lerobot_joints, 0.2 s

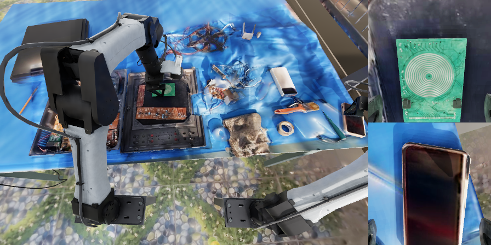R joints -55 139 124 -63 -8 -38, 322 -640 49, 24 -9 -97, -28 -96 3, 94. L joints -13 134 117 -70 8 73, 450 103 46, 1 -15 -99, -100 -6 0, 91. Camera 53 -1 547, 42 1 -91, 2 -100 -1
{"right_j1.pos": -54.6, "right_j2.pos": 138.5, "right_j3.pos": 123.6, "right_j4.pos": -62.7, "right_j5.pos": -7.9, "right_j6.pos": -37.7, "right_grip.pos": 96, "left_j1.pos": -12.7, "left_j2.pos": 134.2, "left_j3.pos": 116.7, "left_j4.pos": -69.9, "left_j5.pos": 8.0, "left_j6.pos": 73.4, "left_grip.pos": 92}

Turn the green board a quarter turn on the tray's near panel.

{"right_j1.pos": -54.7, "right_j2.pos": 139.5, "right_j3.pos": 124.0, "right_j4.pos": -62.7, "right_j5.pos": -9.1, "right_j6.pos": -38.0, "right_grip.pos": 95, "left_j1.pos": -12.6, "left_j2.pos": 134.8, "left_j3.pos": 117.5, "left_j4.pos": -70.6, "left_j5.pos": 8.6, "left_j6.pos": 73.8, "left_grip.pos": 91}
